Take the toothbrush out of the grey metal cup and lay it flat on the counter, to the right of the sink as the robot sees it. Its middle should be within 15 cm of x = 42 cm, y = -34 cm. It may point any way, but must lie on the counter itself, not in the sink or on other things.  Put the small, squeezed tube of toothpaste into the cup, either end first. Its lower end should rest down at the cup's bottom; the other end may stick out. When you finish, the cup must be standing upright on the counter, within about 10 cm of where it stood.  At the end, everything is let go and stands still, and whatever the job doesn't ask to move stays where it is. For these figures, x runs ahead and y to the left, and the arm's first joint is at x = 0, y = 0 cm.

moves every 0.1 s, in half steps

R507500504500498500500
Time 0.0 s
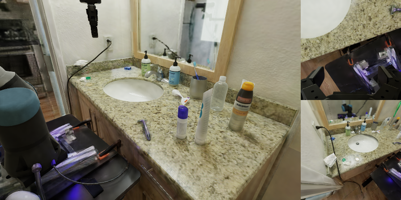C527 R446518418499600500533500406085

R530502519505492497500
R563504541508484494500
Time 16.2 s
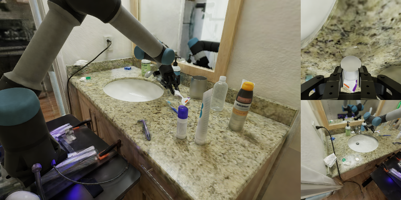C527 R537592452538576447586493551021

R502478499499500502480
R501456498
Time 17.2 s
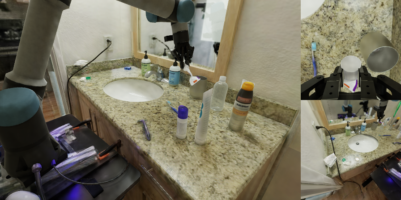C527 R546553448519597482587492549020

R532424497541500518490
R532436499541500518490
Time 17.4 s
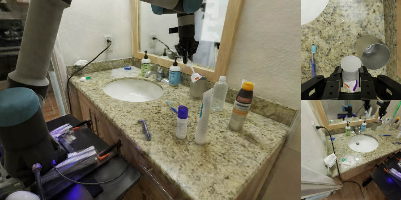C527 R549547448512599494588492547020

R532452503540500520490
R532460503540498520490
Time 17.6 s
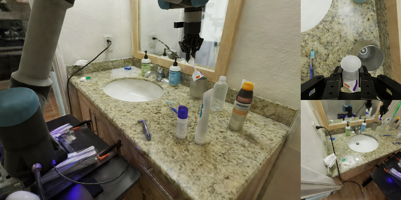C527 R551543448506600507588492546020

R532464505540500520490
R532468503541500518490
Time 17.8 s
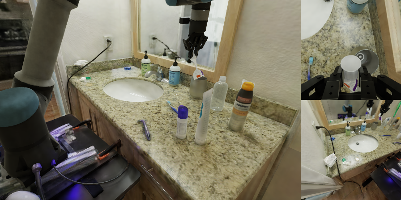C527 R554541449499598520589492545020

R532470505541500518490
R532470503540498520490
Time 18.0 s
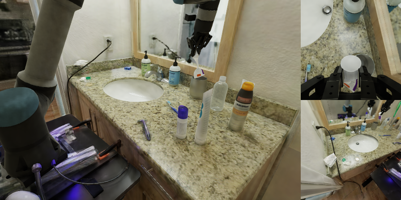C527 R557538450493594532589491544020

R532470505540498520490
R532470503540500520490
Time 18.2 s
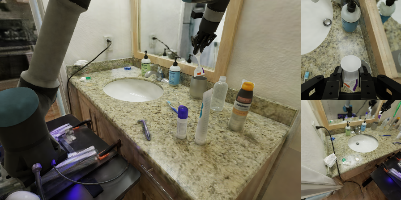C527 R559536450486589544590492544020

R532472503540500520490
R532470503540500520490
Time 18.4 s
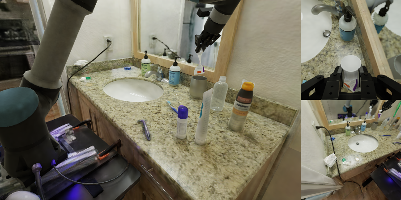C527 R562534451481582555590493543020

R532470503540500520490
R532470503541500518490
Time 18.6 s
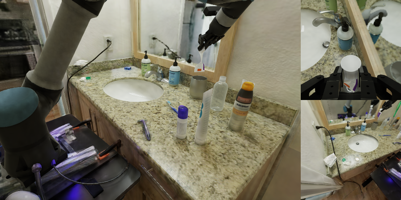C527 R564531451476572564591493542020

R523480500526500512490
R513488500510500503490
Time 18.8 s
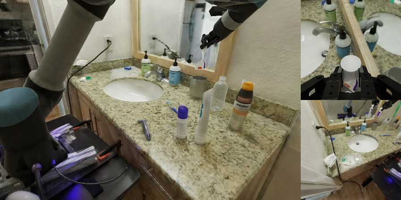C527 R566530451473566570591493541020

R502496499
R502496499
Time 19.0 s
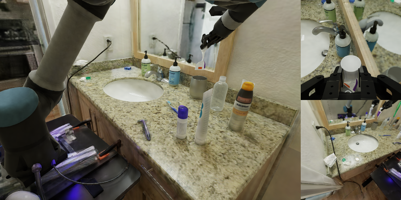C527 R566530451473567569591494541020

R502496499
R502494499
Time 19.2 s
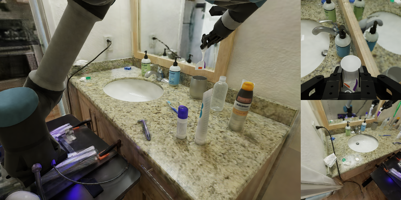C527 R567530451473567569591493541020

R500496500
hold
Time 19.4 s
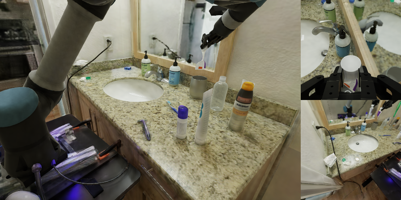C527 R567530451473567570591493541020

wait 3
R501508498
R502522499502498499490
R502524499
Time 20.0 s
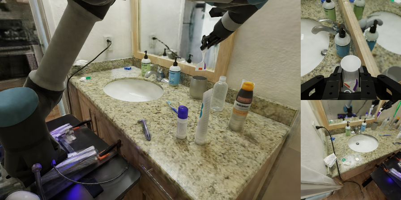C527 R567532451473566570591492542020

R500528500501496496490
R500532500
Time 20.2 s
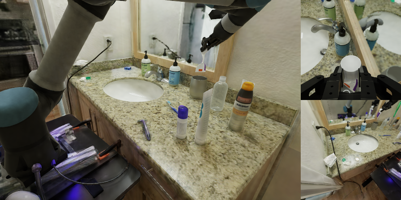C527 R567534451474567570590491543020

R500530500501496498490
R500530500
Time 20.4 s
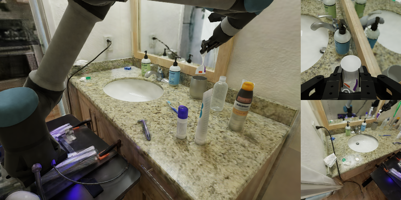C527 R567536451473567570590490543020

R500534500
R501538498
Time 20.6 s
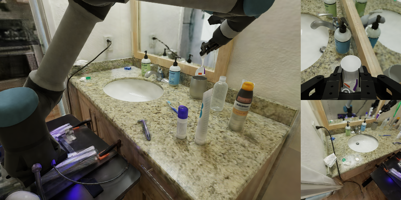C527 R567538451473567570589490544020

R501538498500500500490
R500540500
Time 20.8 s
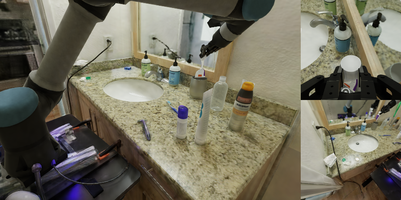C527 R567541451473567570589490544020

R500540500
R500540500
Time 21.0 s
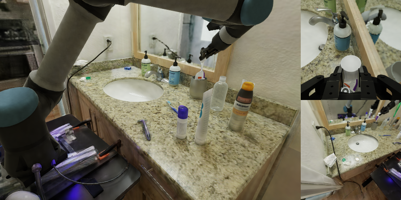C527 R567544451474567570589490544020

R500540500
R500542500
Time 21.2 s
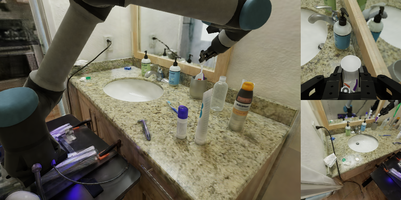C527 R567547451474567570589490544020

R500542500
R500544500
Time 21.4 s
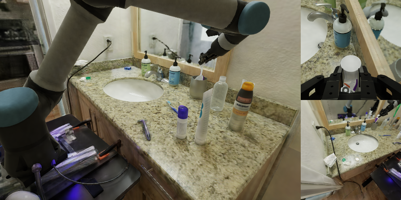C527 R567550451474567570589490544020

R500542500
R500542500
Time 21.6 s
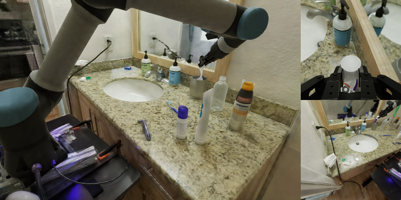C527 R567552451474567570589490544020

R498542499
R498544499
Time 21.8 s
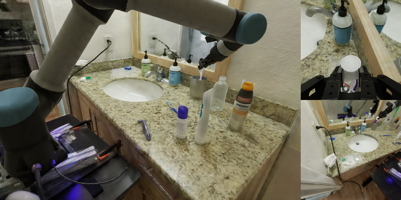C527 R567555451474567570589490544020

R498538499
R500534500
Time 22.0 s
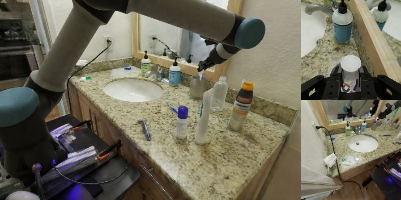C527 R567558451474567570589490544020

R500528500
R498524499
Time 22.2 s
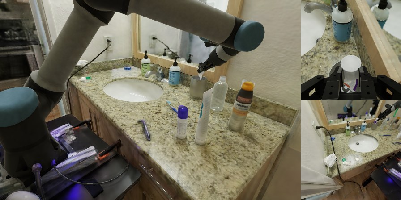C527 R567560451474567570589490544020

R498520499
R498516499
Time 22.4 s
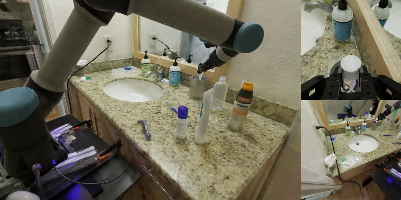C527 R567561451474567570589490544020

R500514500500500500522
R498512499500500500522
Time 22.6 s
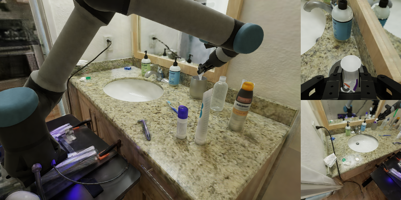C527 R567561451474567570589489544025

R498512499500500500522
R498508499499500502513
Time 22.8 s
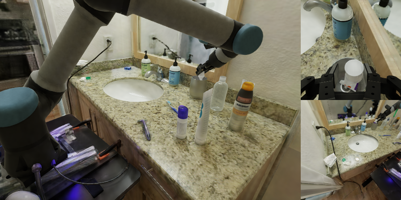C527 R567562451474567570589489544041

R500506500
R500506500
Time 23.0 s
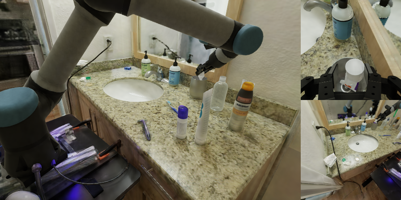C527 R567562451474567570589490544042

R506492487
R510476472
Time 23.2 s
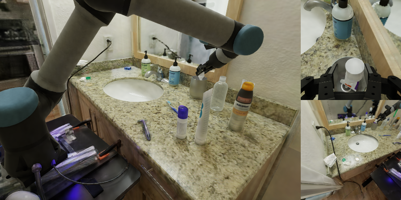C527 R567561450473567570589490544042

R516462461500500500506
R517456457500500500506
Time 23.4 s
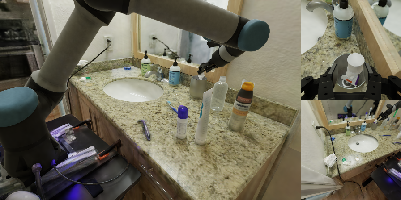C527 R569558446473566570589490544045

R520450454501500498516
R521444448501500498511
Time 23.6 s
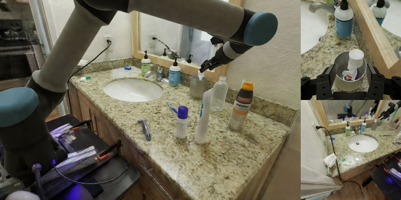C527 R570555442473566570589490544054

R523440444501500498520
R521438444501500498512
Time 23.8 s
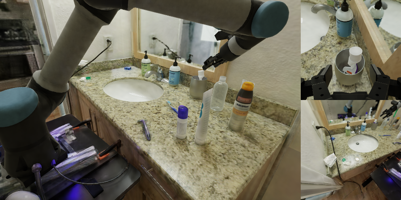C527 R572550437473566570589490544065

R513456462499500498509
R507476483
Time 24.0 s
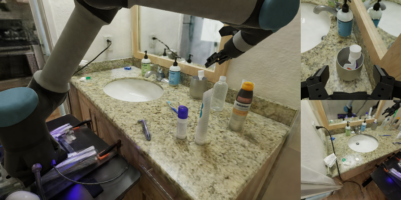C527 R573547434473566570589490544070

R501490498
R500490500
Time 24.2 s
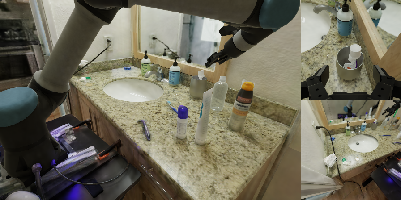C527 R574547434473567570589490544070

R500492500
R500494500
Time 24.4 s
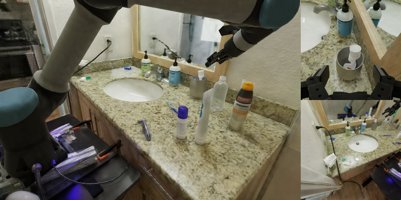C527 R574546434474567570589490544070

R500494500
R500496500
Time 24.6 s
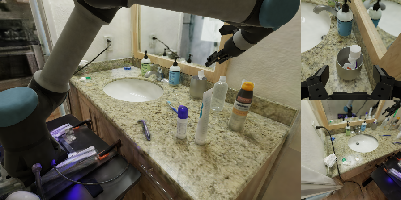C527 R574546434474567570589490544070

hold
hold
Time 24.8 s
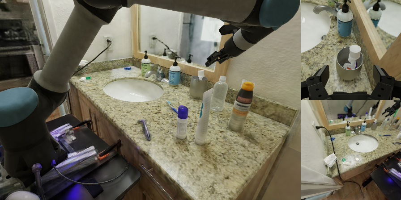C527 R574546434474567570589490544070

hold
hold
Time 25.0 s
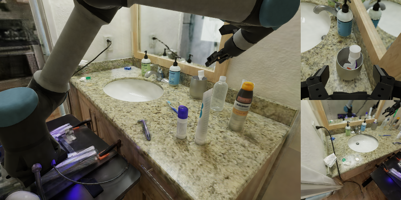C527 R574546434474567570589490544070

hold
hold
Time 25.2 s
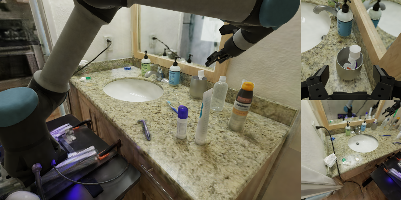C527 R574546434474567570589490544070

hold
hold
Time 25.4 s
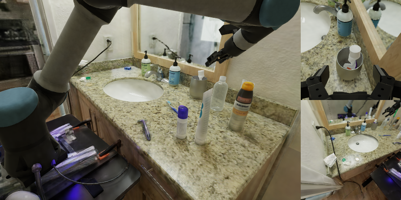C527 R574546434474567570589490544070

hold
hold
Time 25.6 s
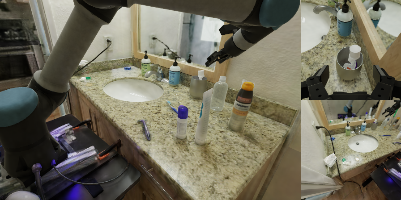C527 R574546434474567570589490544070

hold
hold
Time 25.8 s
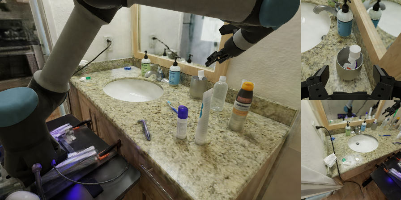C527 R574546434474567570589490544070

done
